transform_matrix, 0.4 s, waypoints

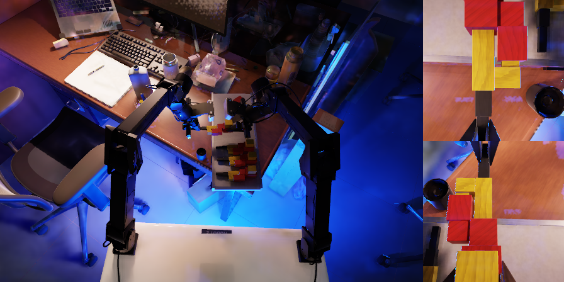R 408 -30 101, -4 70 -71, 100 7 1, 28. L 400 88 96, 2 -42 -91, -100 -8 2, 8. Camera -137 27 897, 52 1 -86, 4 -100 1
right matrix: -0.062 0.997 -0.042 0.408 0.706 0.073 0.704 -0.030 0.705 0.014 -0.709 0.101; gripper: 0.028
left matrix: 0.078 -0.997 0.017 0.400 -0.903 -0.078 -0.423 0.088 0.423 0.017 -0.906 0.096; gripper: 0.008

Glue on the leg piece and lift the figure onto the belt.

right matrix: -0.054 0.998 -0.045 0.406 0.704 0.070 0.706 -0.084 0.708 0.006 -0.706 0.088; gripper: 0.016
left matrix: 0.068 -0.997 0.033 0.404 -0.906 -0.076 -0.415 0.032 0.417 -0.002 -0.909 0.084; gripper: 0.000
